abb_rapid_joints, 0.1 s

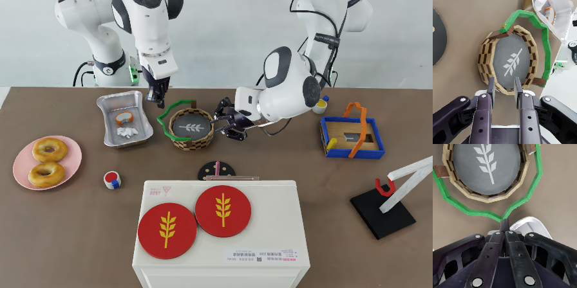R joints 23 -21 10 -145 2 127 -39, 354 -172 135, 2 -1 -100, 95 -32 2, 0. L joints -24 9 -12 -124 -53 125 49, 404 -3 96, -30 -62 -73, -60 -46 65, 28. Camera 1059 -40 887, -59 4 -80, 2 100 3
T_ROB_R: MoveAbsJ [22.6,-20.6,10.3,-144.8,2.4,126.6,-39.1], vmax, fine, tool0;
T_ROB_R: g_MoveTo 0.0;
T_ROB_L: MoveAbsJ [-23.9,8.7,-12.3,-123.8,-53.4,124.8,49.1], vmax, fine, tool0;
T_ROB_L: g_MoveTo 27.7;

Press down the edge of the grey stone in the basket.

T_ROB_R: MoveAbsJ [25.2,-11.6,11.7,-145.1,2.1,135.7,-47.1], vmax, fine, tool0;
T_ROB_L: MoveAbsJ [-24.0,0.2,-13.7,-138.1,-77.0,132.4,42.5], vmax, fine, tool0;
T_ROB_L: g_MoveTo 27.3;
